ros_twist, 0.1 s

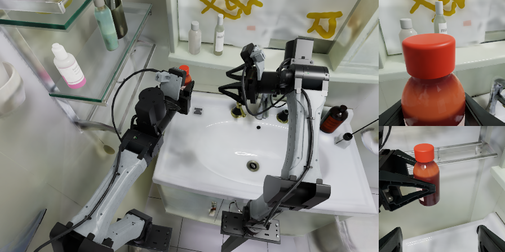R 305 -104 443, 42 86 -29, 89 -45 -2, 66. L 341 14 413, 87 -48 -3, -48 -88 0, 42. Camera -144 29 881, 57 -3 -82, -7 -100 -1

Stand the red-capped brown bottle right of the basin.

right_twist: {linear: {x: 0.016, y: 0.032, z: 0.008}, angular: {x: 0.09, y: -0.10, z: 0.12}}
right_gripper: {position: 0.061}
left_twist: {linear: {x: -0.009, y: -0.029, z: -0.021}, angular: {x: -0.02, y: 0.00, z: -0.15}}
left_gripper: {position: 0.028}
